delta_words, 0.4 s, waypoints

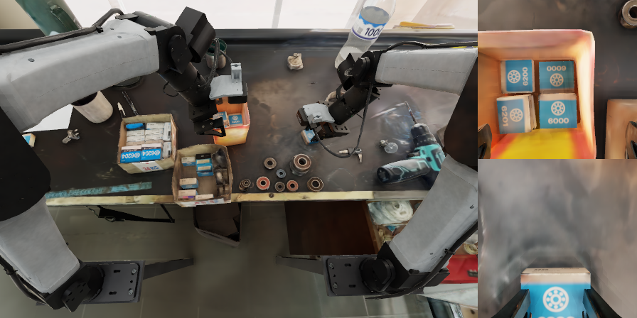R 223 529 317, -41 91 -11, -26 0 97, 36. L -40 440 316, 41 91 5, 11 0 -99, 97. Camera 548, 2 91 41, 100 -2 0

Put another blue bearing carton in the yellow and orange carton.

R left 20 up 30 tipaway 1 close 3 L left 30 up 20 ccw 1 close 8
